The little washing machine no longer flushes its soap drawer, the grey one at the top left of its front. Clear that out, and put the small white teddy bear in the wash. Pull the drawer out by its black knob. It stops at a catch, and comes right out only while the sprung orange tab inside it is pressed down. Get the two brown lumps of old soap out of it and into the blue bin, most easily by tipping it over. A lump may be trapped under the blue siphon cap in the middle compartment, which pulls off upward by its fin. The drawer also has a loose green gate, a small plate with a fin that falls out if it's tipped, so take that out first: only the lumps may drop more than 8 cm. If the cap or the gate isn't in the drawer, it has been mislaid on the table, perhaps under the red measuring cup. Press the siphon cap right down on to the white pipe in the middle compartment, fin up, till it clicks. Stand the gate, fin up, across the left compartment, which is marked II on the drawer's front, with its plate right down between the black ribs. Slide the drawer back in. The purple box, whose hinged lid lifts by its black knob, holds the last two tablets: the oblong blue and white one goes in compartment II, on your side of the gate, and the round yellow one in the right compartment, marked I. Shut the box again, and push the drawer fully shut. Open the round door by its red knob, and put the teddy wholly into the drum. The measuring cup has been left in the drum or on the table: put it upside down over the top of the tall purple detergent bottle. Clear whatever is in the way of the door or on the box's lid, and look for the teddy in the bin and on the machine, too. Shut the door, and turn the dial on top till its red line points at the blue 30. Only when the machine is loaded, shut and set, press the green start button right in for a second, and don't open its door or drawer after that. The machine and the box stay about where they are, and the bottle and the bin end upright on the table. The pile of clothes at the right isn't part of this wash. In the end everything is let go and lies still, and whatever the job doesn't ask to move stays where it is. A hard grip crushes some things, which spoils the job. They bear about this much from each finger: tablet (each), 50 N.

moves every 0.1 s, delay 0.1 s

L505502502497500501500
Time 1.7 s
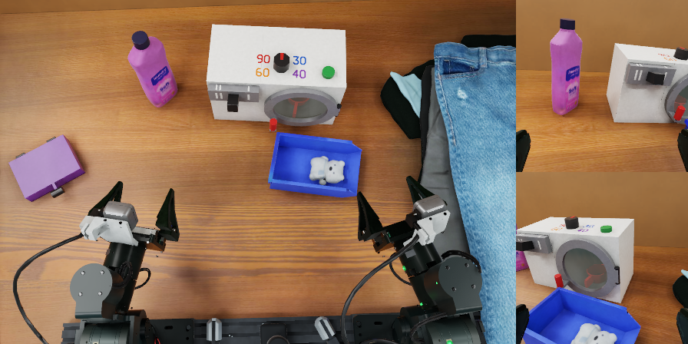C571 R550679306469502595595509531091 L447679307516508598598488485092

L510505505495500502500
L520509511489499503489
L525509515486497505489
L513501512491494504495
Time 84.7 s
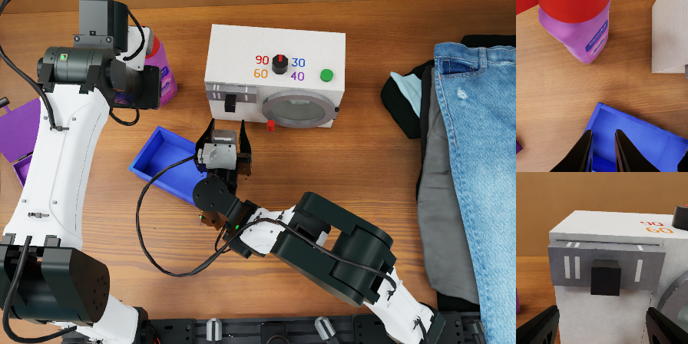C571 R484694344509496600600497491054 L444671347500592539600503493015

hold
R500499506
R502497512
R502498517
R503502519
R505504520
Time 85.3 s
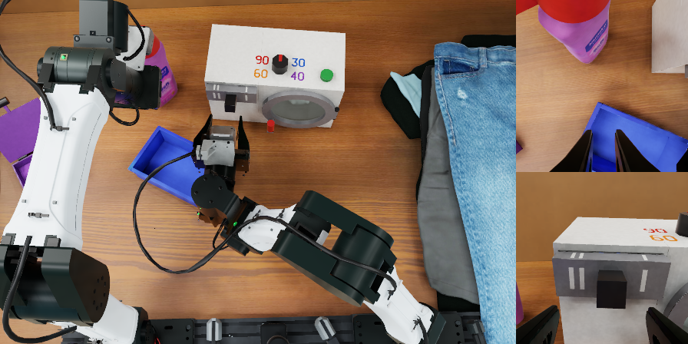C571 R483692347509495599600499491054 L444671347500592539600503493015

R504506516
R503505513
R503505513
R503505513
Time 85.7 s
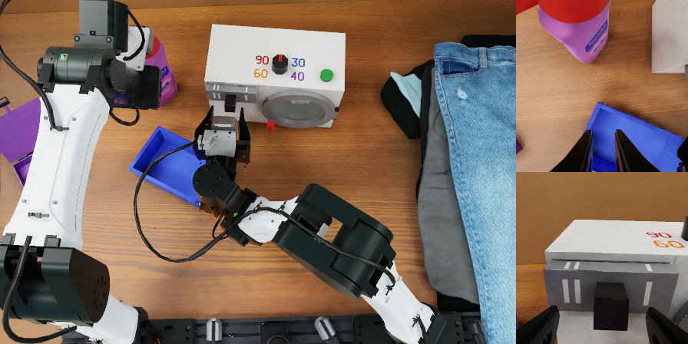C571 R483692350509495600600499491054 L444671347500592539600503493015

R504505514
R504505513
R504505510
R503505507
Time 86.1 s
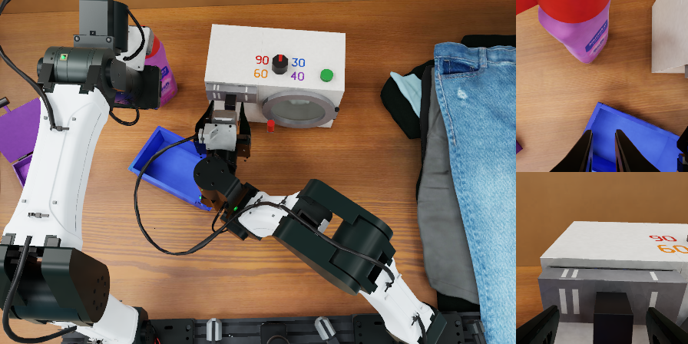C571 R483692353509495600600499491054 L444671347500592539600503493015

R503506505
R503506505
R503505505
R503505505
R503504504
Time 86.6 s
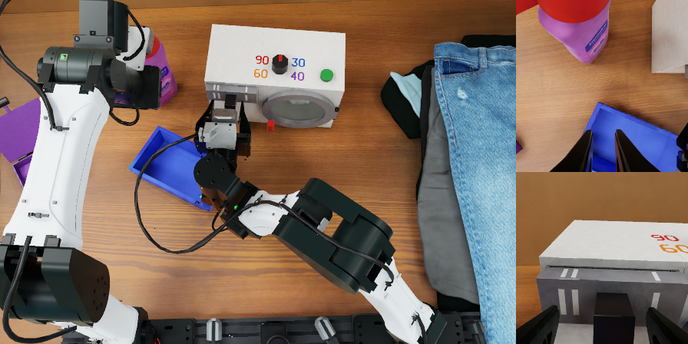C571 R483693353508496600600498491054 L444671347500592539600503493015

R503502503
R501501501
hold
hold
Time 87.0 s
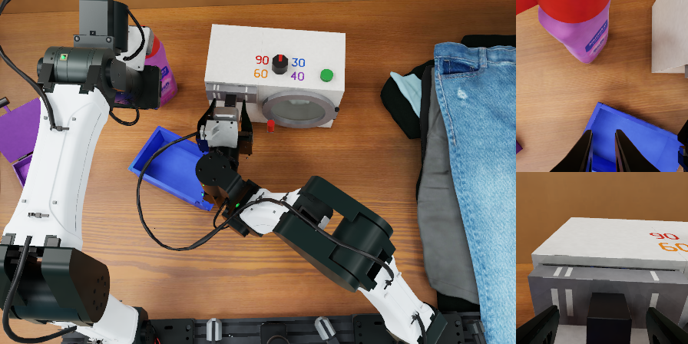C571 R484694354508496600600497491054 L444671347500592539600503493015

hold
R500500500500500500460
R500500500500500500460
R500500500500500500468
R499500500500499500481
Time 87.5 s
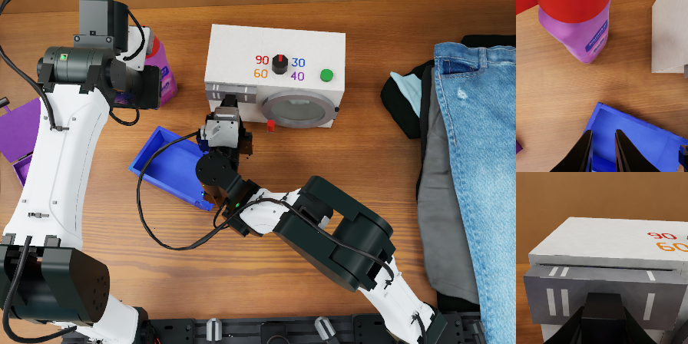C571 R484694354509496600600497491020 L444671347500592539600503493015

R499500500500499500481
R499500500500499500481
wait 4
R498500495 L507500500
R498500491 L515499499501500500500
R498501483 L528500498502500500500
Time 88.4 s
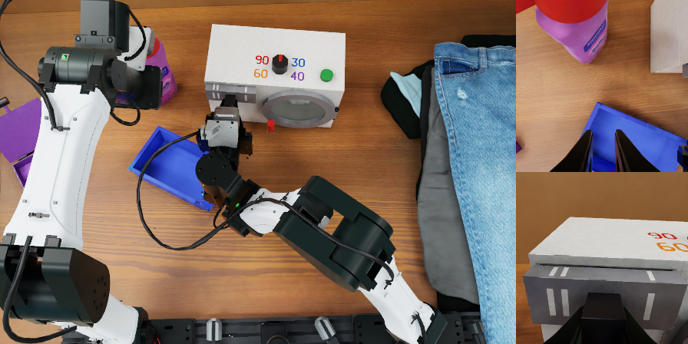C571 R484694354509496600600497491020 L447671347501592539600503491015

R499501476 L536501497
R500501473 L532501497503497500500
R500500469 L531506497503496500500
R500500467 L530511496502495500500
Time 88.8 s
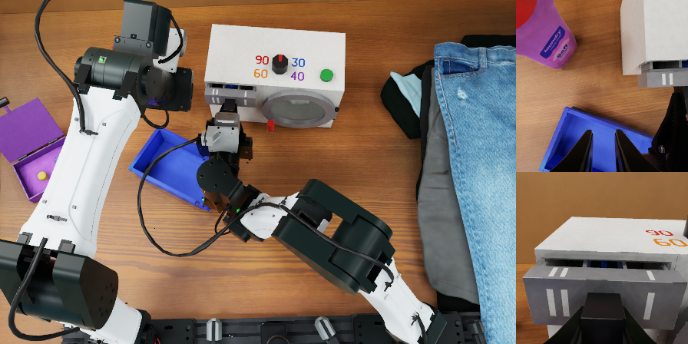C571 R484694350509496600600499491020 L460670348502591542599503488015

R500500467 L532515493501495501500
R500500474 L520512495501495501500
R501500475 L514515496500495501500
R501499475 L512518497500495501500
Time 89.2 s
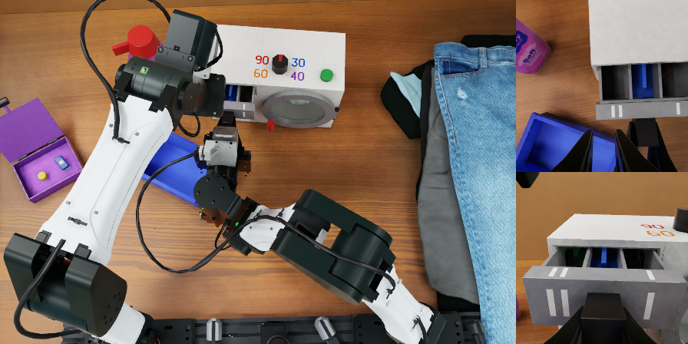C571 R484694345509496599600499491020 L471672346503589545599502489015

R501499474 L513520497500496502500
R501499476 L514521496499497502500
R501499479 L509520497499497502500
R502499482 L504520498498496502500
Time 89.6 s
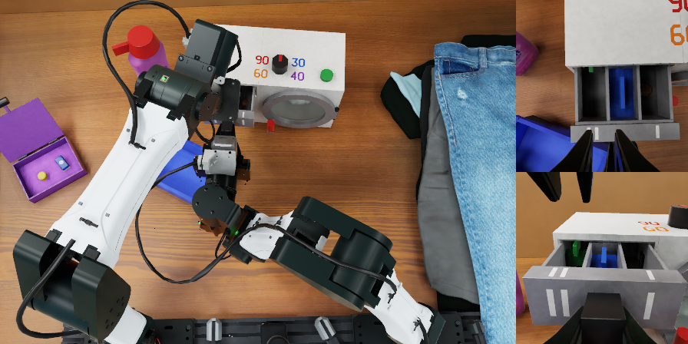C571 R483694340509496599600499491020 L477674346503588547599502490015

R502499482 L502520498498497502500
R502499483 L503520498498497502500
R502499482 L504521498497498502500
R502499482 L504521498497498503500
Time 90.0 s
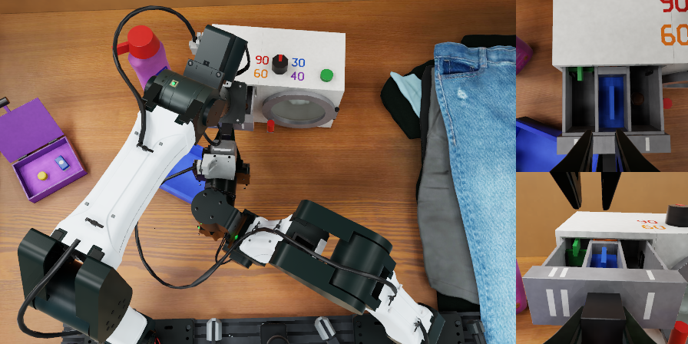C571 R483694339509496599600499491020 L479675345503588548600502491015

R502499482 L504521499497498503500
R502498484 L502520499497498503500
R502498486 L499519499498497502500
R502498487 L497517500498497502500
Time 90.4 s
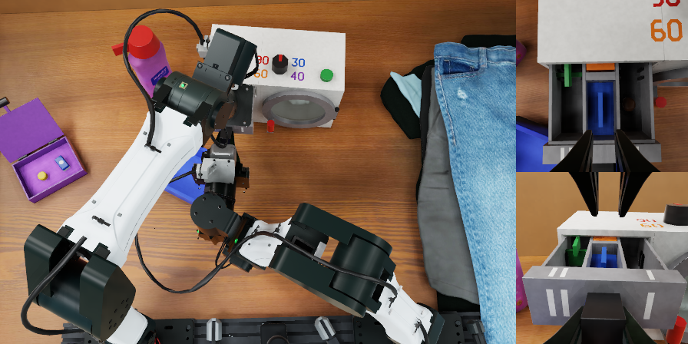C571 R483694337509496599600499491020 L481676345503588548600502491015

R502498488 L496517499497498503500
R502498488 L496516498497498503500
R502498491 L496516498497498503500
R502499495 L497514498497499502500
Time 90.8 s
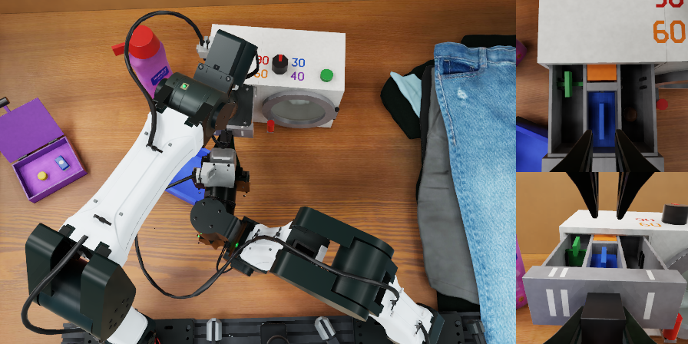C571 R483694335509496600600498491020 L480678345501588547600503492015

R502499498 L498510500
R502499500 L499504500
hold
hold
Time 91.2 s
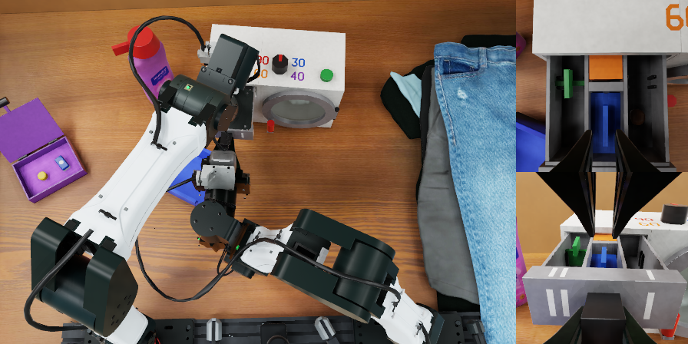C571 R483694334508496600600498492020 L480680345500589545600504492015

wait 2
L501503503
L502507505
L501508504
L500510501
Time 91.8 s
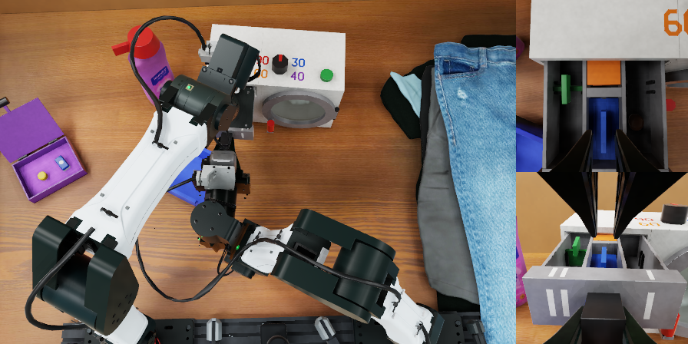C571 R483694334508496600600498492020 L481682346500589546600504492015

L500509500
L500508500
L500509500
L500510500
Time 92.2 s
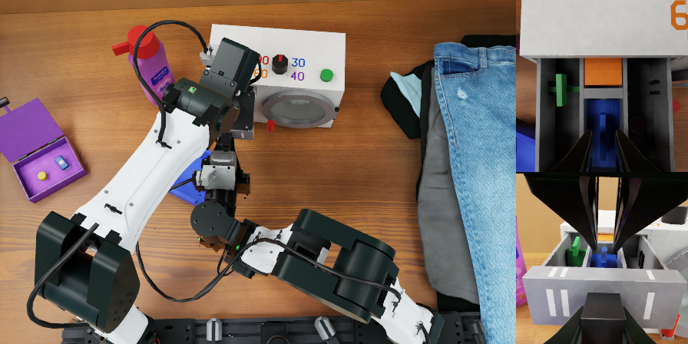C571 R483694334508496600600498492020 L481684346500589546600504492015

L500510500
L500507499
L500504499
L500502500
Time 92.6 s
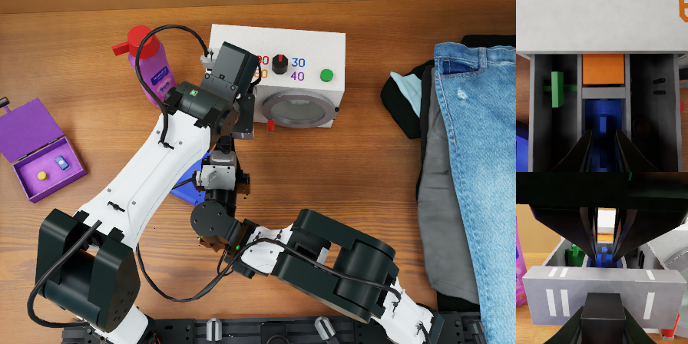C571 R483694334508496600600498492020 L481685346500589546600504492015

L500502500
L500502500
L500502500
L500502500
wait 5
L500501500500500500486
L501501499500500500486
hold
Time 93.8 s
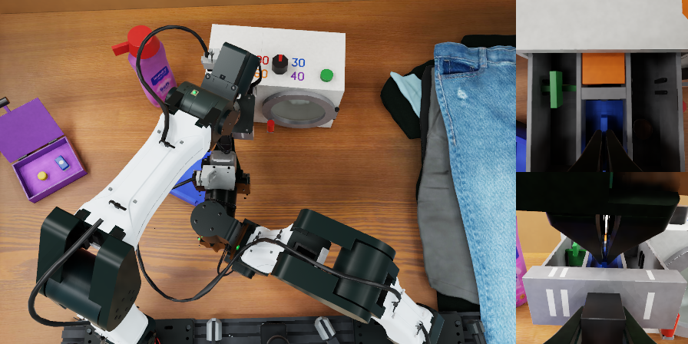C571 R483694334508496600600498492020 L481686346500589546600504492003

hold
hold
L500500500
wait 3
L500497500
L500495500
L500486500
L500477500
L500464501
L500454502
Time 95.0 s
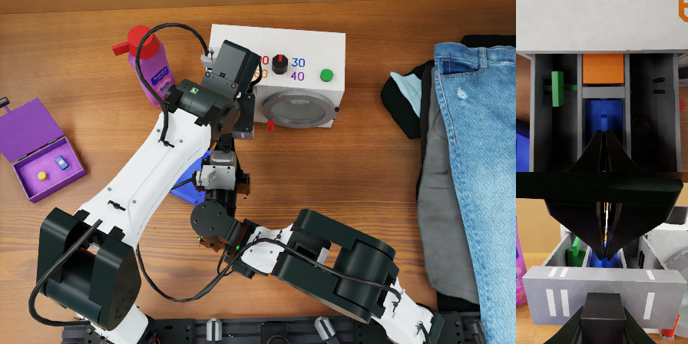C571 R483694334508496600600498492020 L480681345499590544600505492003

L500455508
L500459515503500498498
L500474530
L497485540
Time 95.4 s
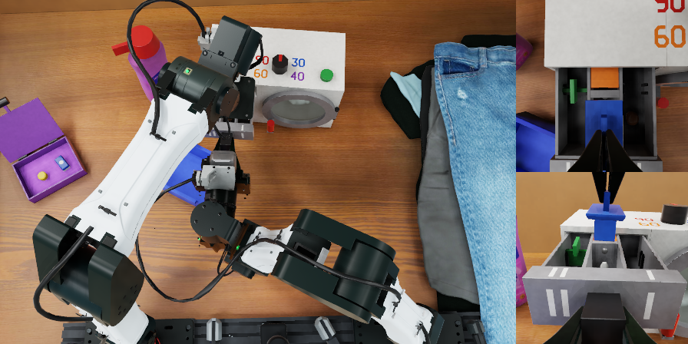C571 R483694334508496600600498492020 L481672348499589545600504493003

L495492536
L496495532500501500498
L498493529
L499491529502502498498
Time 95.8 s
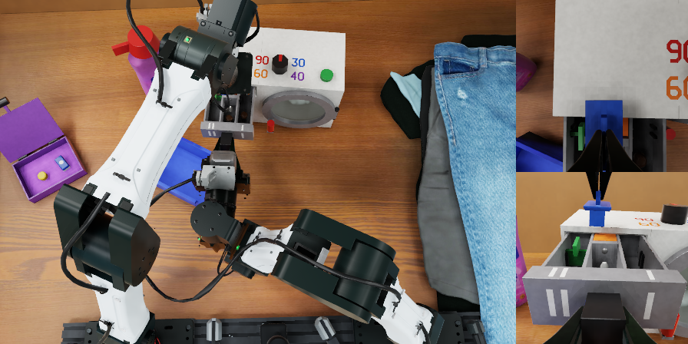C571 R483694334508496600600498492020 L480674360498590543600505494003

L497493524
L497492519
L498493515
L499493512
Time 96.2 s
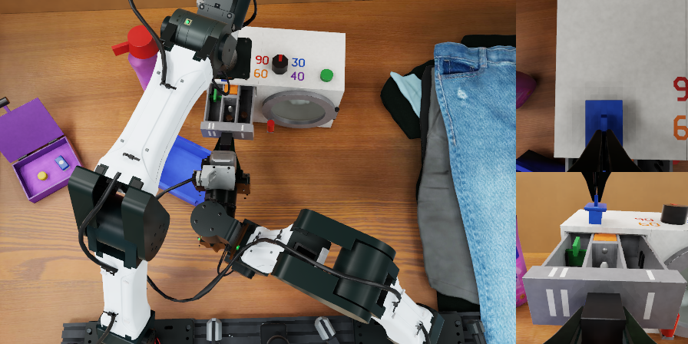C571 R483694334508496600600498492020 L479676365499590543600505493003

L498494511
L498495511
L497496511
L497498510
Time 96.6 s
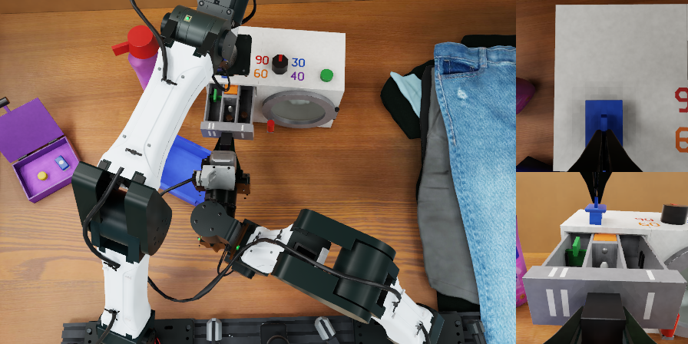C571 R483694334508496600600498492020 L479676367499590543600504492003

L498500508
L498500507
L497500506
L497501505
